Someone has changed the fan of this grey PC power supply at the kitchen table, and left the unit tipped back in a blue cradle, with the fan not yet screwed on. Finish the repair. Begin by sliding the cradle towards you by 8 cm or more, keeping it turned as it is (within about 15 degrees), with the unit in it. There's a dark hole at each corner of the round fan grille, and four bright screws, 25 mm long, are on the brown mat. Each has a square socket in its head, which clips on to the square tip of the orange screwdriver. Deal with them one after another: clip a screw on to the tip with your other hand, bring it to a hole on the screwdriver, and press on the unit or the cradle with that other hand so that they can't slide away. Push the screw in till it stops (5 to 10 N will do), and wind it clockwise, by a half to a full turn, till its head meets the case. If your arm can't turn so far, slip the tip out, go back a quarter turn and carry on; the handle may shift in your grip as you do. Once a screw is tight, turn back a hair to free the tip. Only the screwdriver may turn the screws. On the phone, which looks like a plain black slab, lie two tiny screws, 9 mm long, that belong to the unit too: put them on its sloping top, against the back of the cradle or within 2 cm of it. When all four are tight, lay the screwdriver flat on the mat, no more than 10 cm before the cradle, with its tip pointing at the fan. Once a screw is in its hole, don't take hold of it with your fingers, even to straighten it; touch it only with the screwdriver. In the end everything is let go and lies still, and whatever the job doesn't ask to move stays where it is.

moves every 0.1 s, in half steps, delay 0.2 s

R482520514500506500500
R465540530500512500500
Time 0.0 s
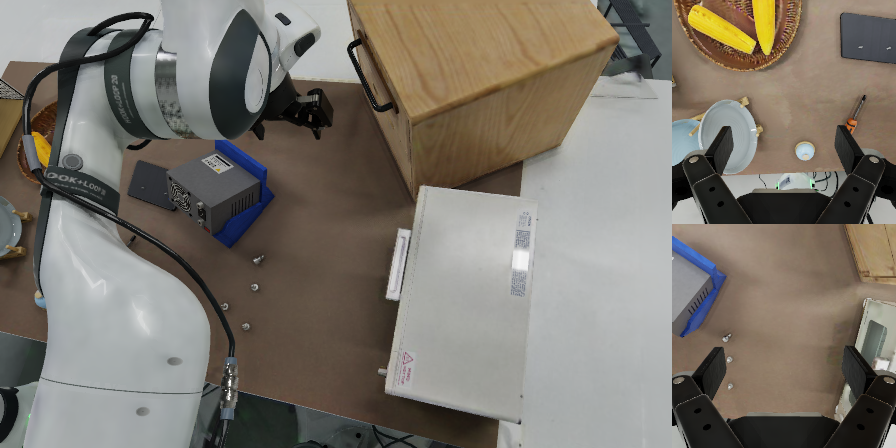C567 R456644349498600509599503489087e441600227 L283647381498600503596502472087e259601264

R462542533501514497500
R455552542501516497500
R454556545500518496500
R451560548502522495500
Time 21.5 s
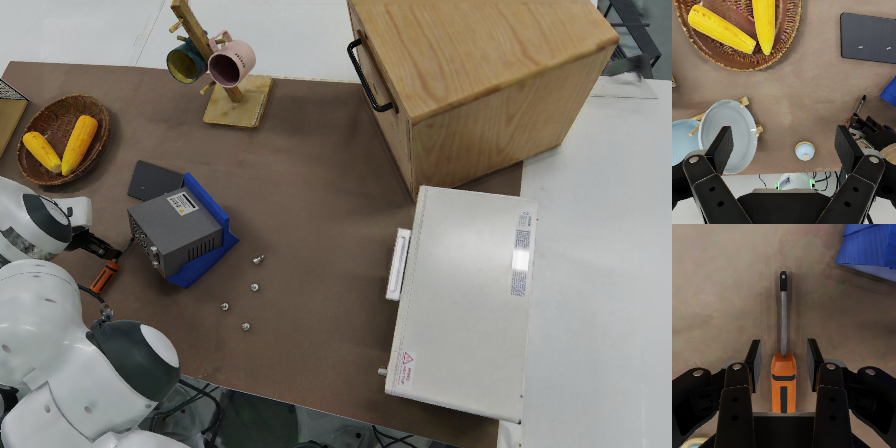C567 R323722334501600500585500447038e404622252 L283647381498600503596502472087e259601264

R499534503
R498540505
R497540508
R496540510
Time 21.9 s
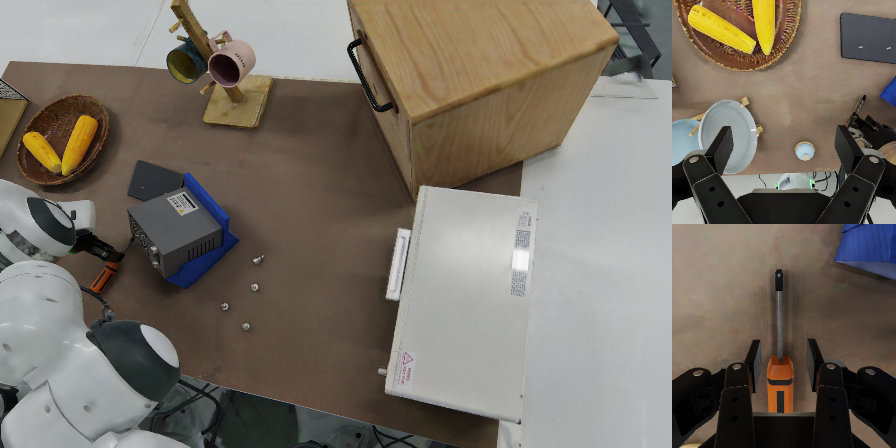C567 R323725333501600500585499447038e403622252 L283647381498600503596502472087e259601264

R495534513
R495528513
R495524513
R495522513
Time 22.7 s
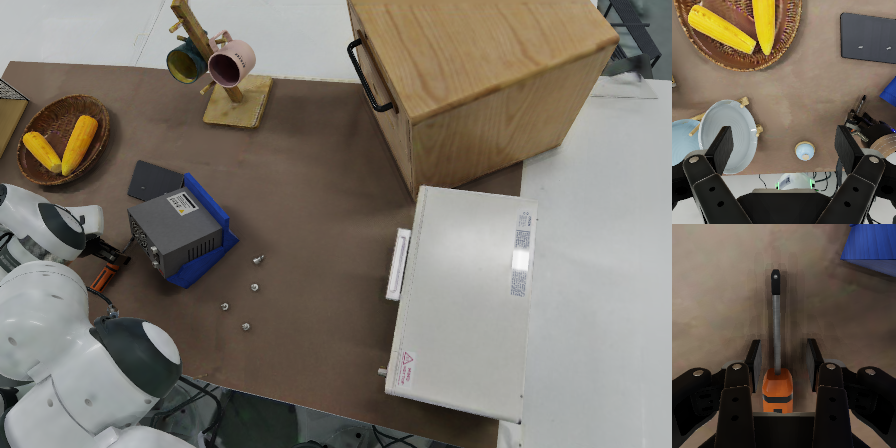C567 R323730333501600500585500447038e403624253 L283647381498600503596502472087e259601264

R495522513
R495522513
R495522513
R494524511
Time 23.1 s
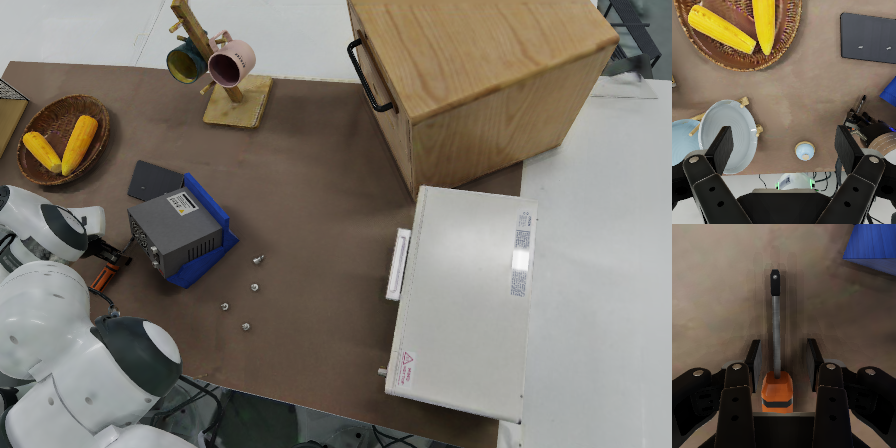C567 R323732333501600500585500447038e403624253 L283647381498600503596502472087e259601264

R494520511
R494520511
R496520510
R494520511
R496520510
R496520510
R496520510
R496520510
R496520510
R496520510
R496520510
R496520510
R496520510
R496506510 L487502510504496505473
R496494510 L474502521511492511473
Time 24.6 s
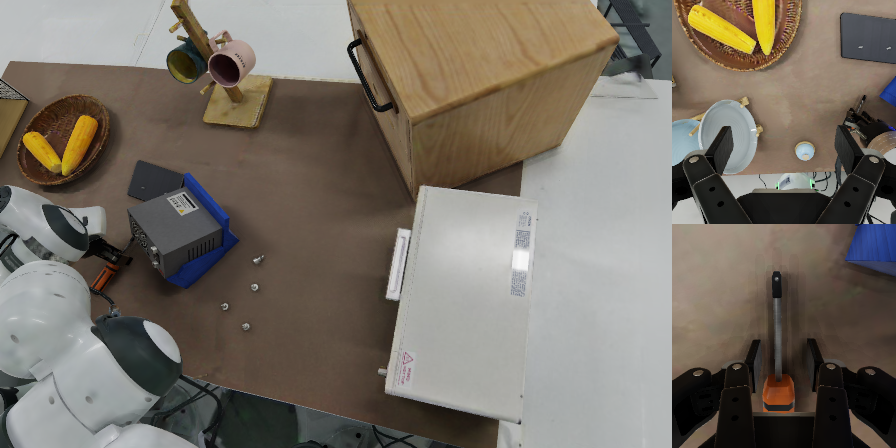C567 R323732333500600500585500447038e403624253 L283647381498600503596502472087e259601264

R496494510498500501462 L451502539519486520473
R495494509498500501462 L435504553528482527488
R494494507498500501463 L430500557534480531500
R495496504498500501480 L431494554537480532500
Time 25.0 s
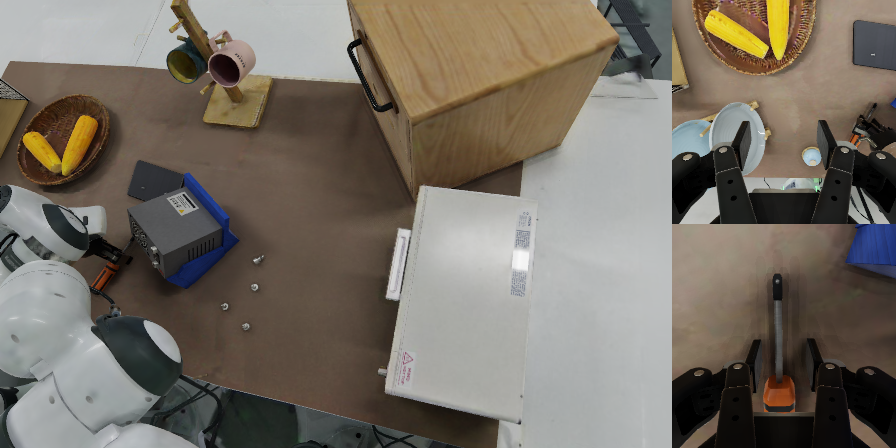C567 R323731334500600501585500447020e403624254 L277647386490599509596512476060e259601264

R494496502498500501495 L439484547539484532500
R494496502498500501495 L448478541541486531500
R494470502498500501495 L462470533543490530500
R496442502 L473466528544492529500
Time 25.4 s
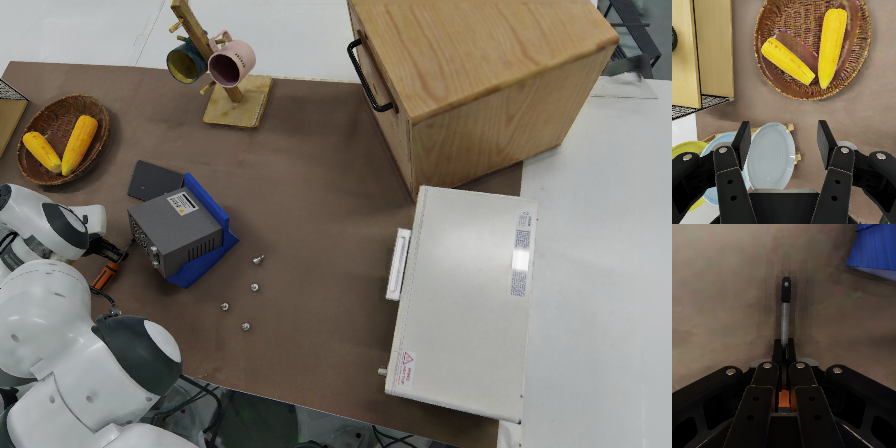C567 R323731334500600501585500447005e403624254 L266646396472593525594531488060e259600262

R500414496497502503495 L488466518541496526500
R504392490497504508495 L498466512538500523500
R510380483496504510495 L505468507536502520500
R518374475496508517495 L512468502535504516500
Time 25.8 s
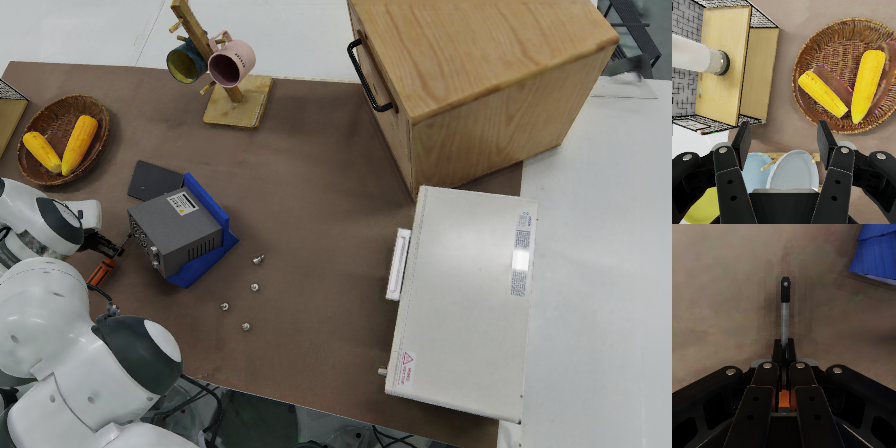C567 R322725337499600502584502446005e403623253 L263641402459581542589546499060e259599258

R525374470494510522495 L519470499534506514500
R531378466494512526495 L523468497534506514500
R532410463493506520495 L518478492525504509500
R533414460496506521495 L526478489525506507500
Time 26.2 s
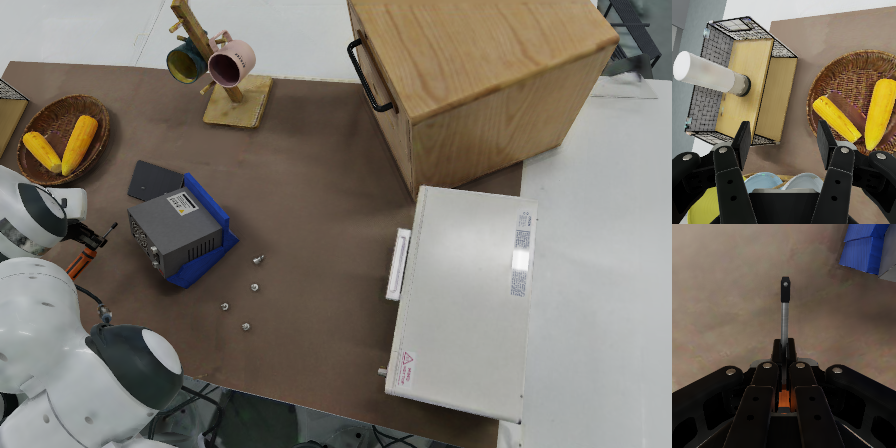C567 R322709337489599501579509440005e407618249 L264636404453569555584554505060e258599254

R533412458495506524495 L532474489527510508500
R531402459496510528495 L540470488532512509500
R529420464498506522495 L533478486525508507500
R536418461497508525495 L541478479526510505500
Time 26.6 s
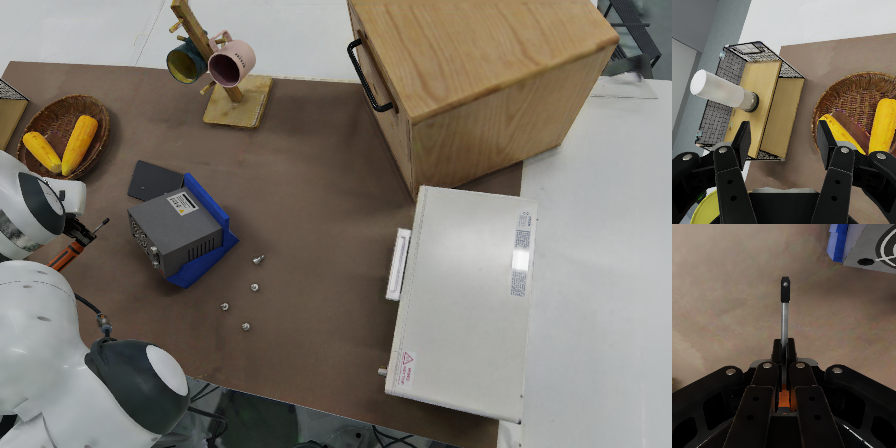C567 R325697335479598500574516435005e413612244 L269632404452559565582557508060e258598250

R540418455496510528495 L551474477528514504500
R544418454497510529495 L555472475530516505500
R559420448497512529495 L564474465531518502500
R570426439496512532495 L569474459530520500500
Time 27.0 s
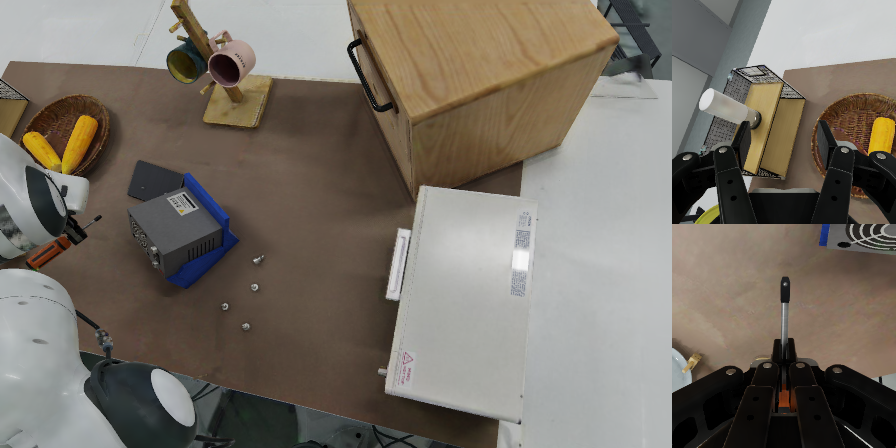C567 R328686333467594499567523429005e419606237 L275628403455549574580558510060e258598245

R577434434497512529495 L571476456530522499500
R588450431497512529495 L570478450528522499500
R595466426497514529495 L571480447527522498500
R601476424496514528495 L574482444526524496500
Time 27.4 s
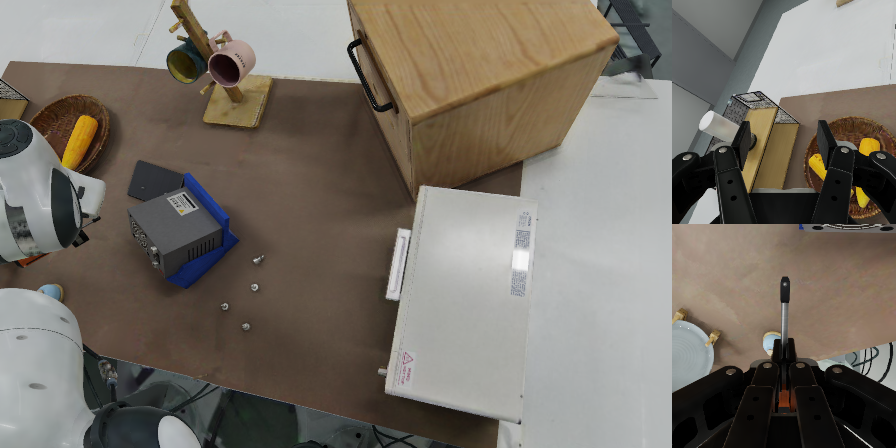C567 R336677328452588497558529424005e425601227 L286624399462537585581558510060e258598238

R580486437499510520495 L555488454519518494500
R570488439501508517495 L555490449518520492500
R560488441499506518495 L560488445520522492500
R560488441499506518495 L570488439522524491500
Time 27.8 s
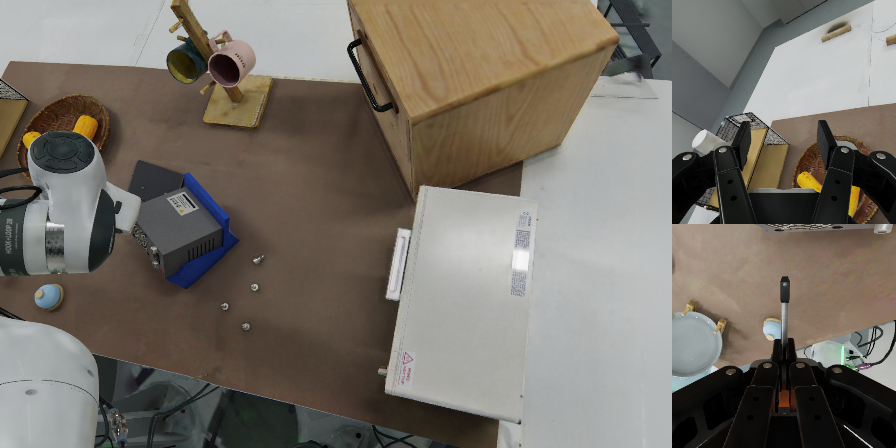C567 R347674323443582498549533419005e430598215 L296621393472528592583556508060e257599232

R549488452499504513495 L575488430521526489500
R533488460500502511495 L575488424521528487500
R519488466500500506495 L574490422519528488500
R509490470 L569492420518528486500
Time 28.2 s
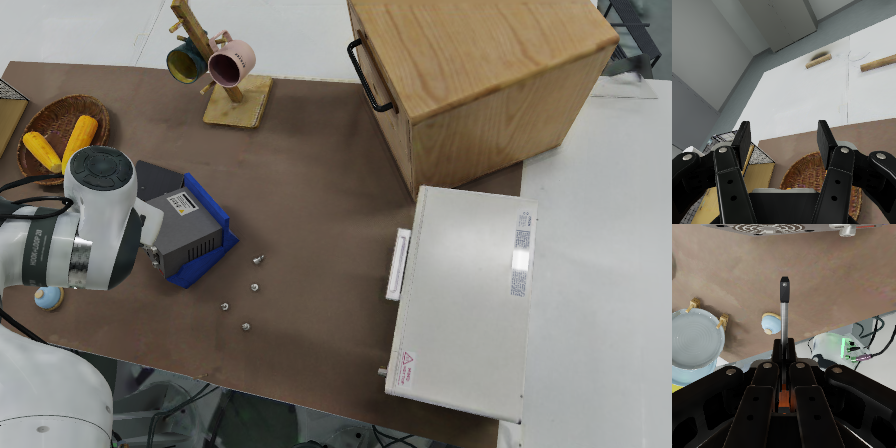C567 R354674319438578499544534417005e432597209 L307619386485519597586552503060e256600226

R506490474 L568494418515528485500
R507490475 L567494416514530486500
R507490480 L566496414513530484500
R507494484 L564496413511530485500
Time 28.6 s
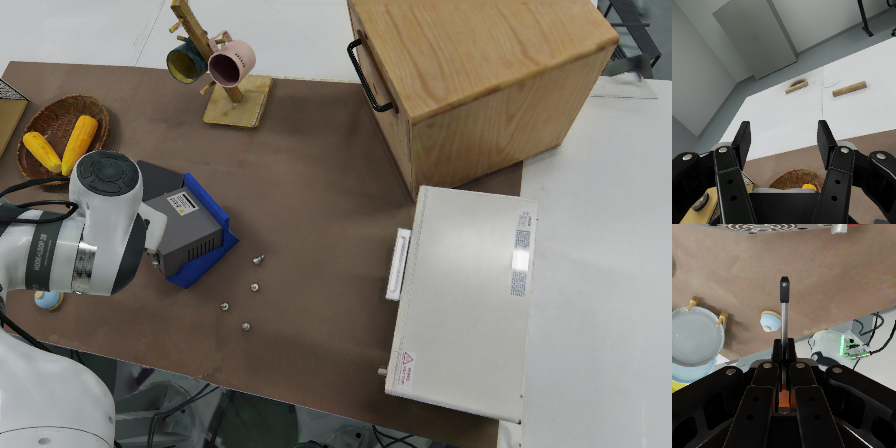C567 R354674317437577499544534417005e433597207 L319617376501511599588547494060e254602219

R503496492 L563498411510530483500
L560500410508532484500
L558502409507532484500
R497502503 L554504411504532483500
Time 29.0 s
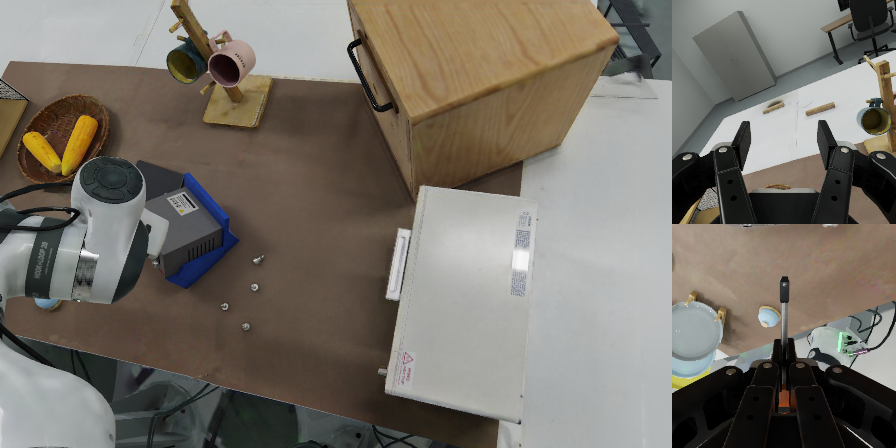C567 R355672315436577499544535417005e433597204 L329615364516505599589542483060e251604213

R498502505 L551506408502534484500
R498502505 L548510407500534485500
R498502505 L546512406498534486500
R498502505 L543516405497534488500
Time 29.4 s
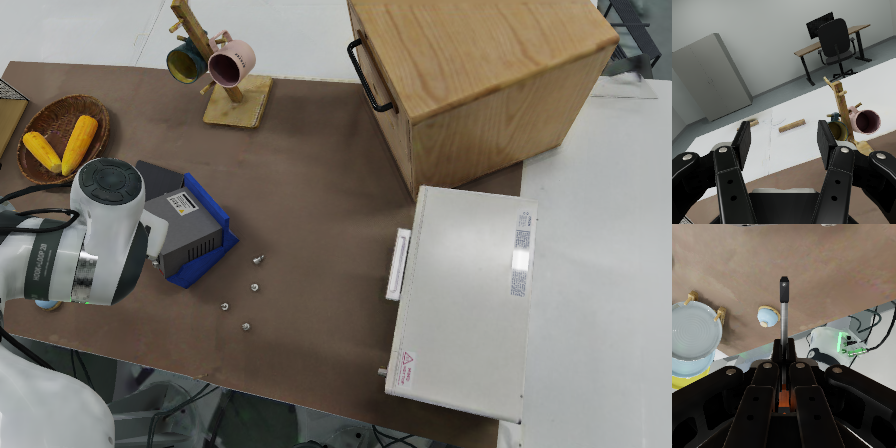C567 R355673315436577499544535417005e433597204 L338615352533500595588537470060e244606210

R498502505 L540518403494534492500
R498502505 L538522402494536492500
R498502505 L533526402491534495500
R498500505 L529534402490534497500
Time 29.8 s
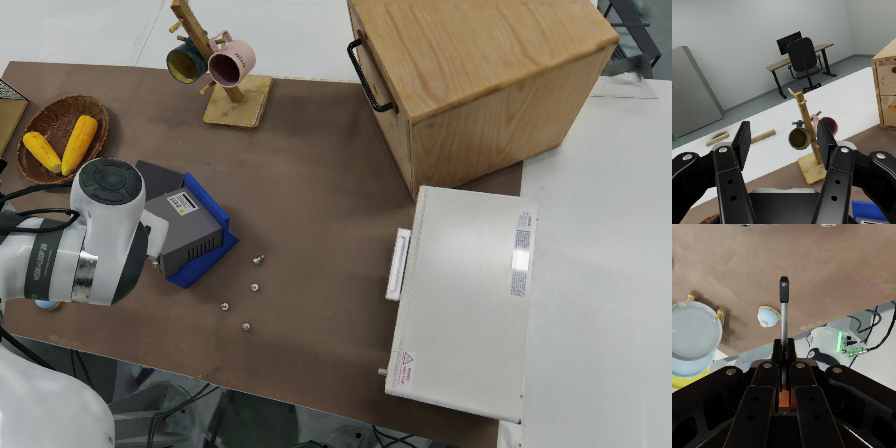C567 R355673315436577499544535417005e433597204 L346617339548499588583534455060e235608210

R498500505 L525538403489534500500
R498498505 L518546406487532505500
R497496503 L511554407486532508500
R497496503 L507558411485530511500
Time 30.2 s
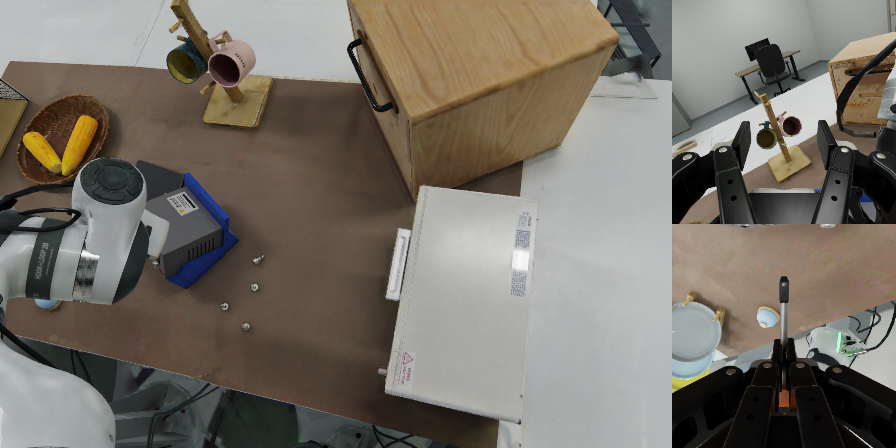C567 R355673315436577499544535417005e433597204 L351622326562503579574533441060e227610211

L496566417483526518500
L490574422483524522500
L483570433484518524500
L471574445484514528500
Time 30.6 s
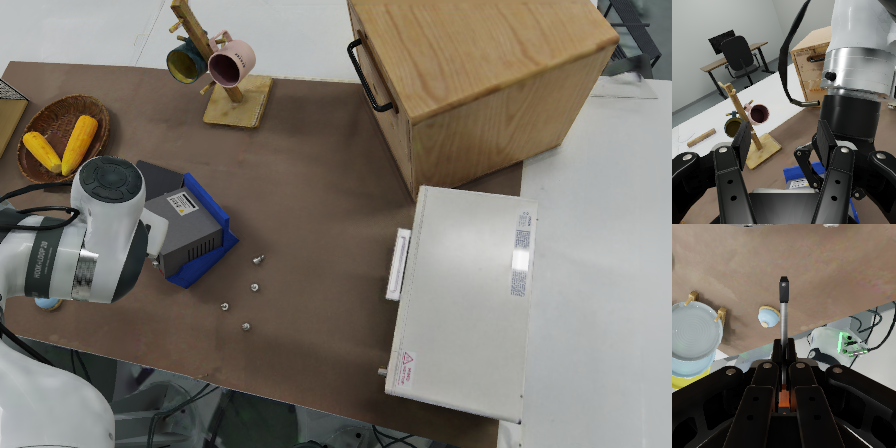C567 R355673315436577499544535417005e433597204 L353631313572514568562532428060e222612211

L462578451483510533500
L464570459486506529500
L457572464485502532500
L451574464484500535500
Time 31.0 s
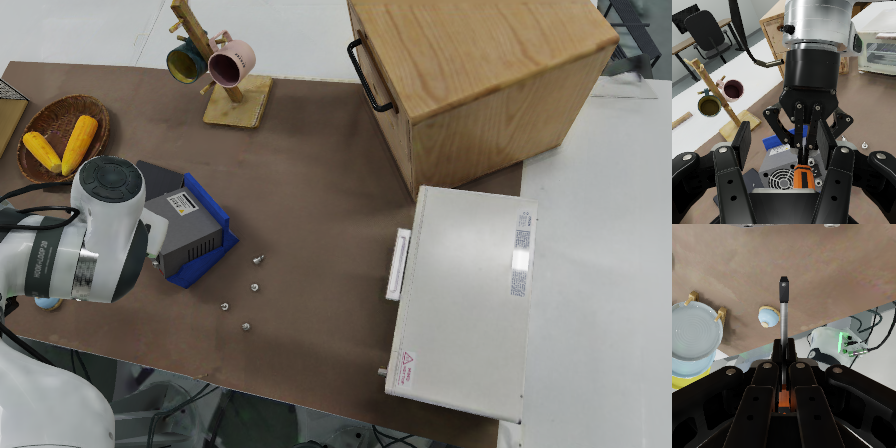C567 R355673315436577499544535417005e433597205 L349642306573531561552534421060e226614206

L456564471486500529500
L456552477487498527500
L459544478488498524500
L480538493492498516500e525496498
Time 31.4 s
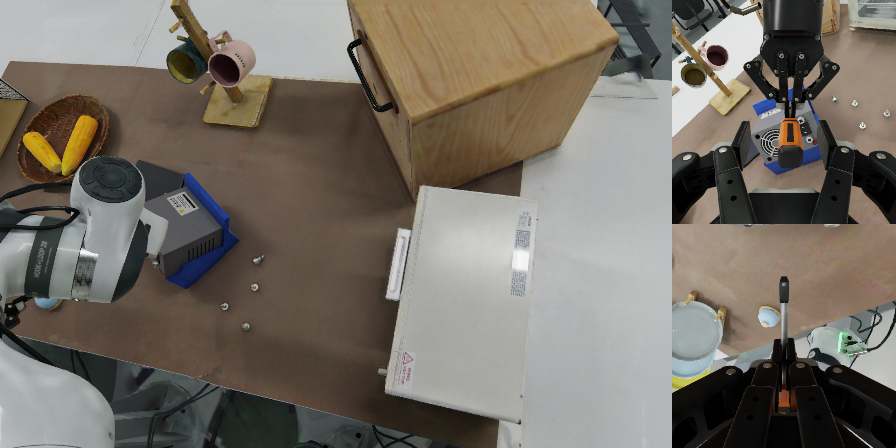C567 R355673315436577499544535417005e433597205 L343652302567546558546536419060e235615198

L501532508494498511500e515482520
L522530517495498504500
L536528524
L534522520
